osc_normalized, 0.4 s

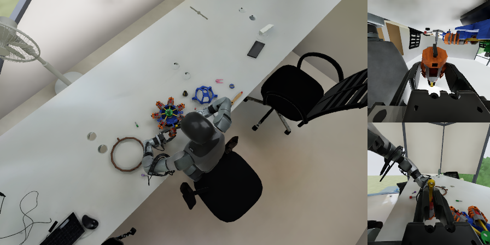R 187 23 169, 17 96 22, 98 -18 0, 6. L 192 54 99, -23 -96 -14, 97 -23 -1, 44. Camera -76 196 1235, 23 -20 -95, -68 -74 -1

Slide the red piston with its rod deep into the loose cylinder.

[-0.009, 0.008, -0.026, 0.000, 0.000, 0.000, 1.00, 0.003, 0.003, -0.002, 0.009, 0.003, 0.012, 1.00]
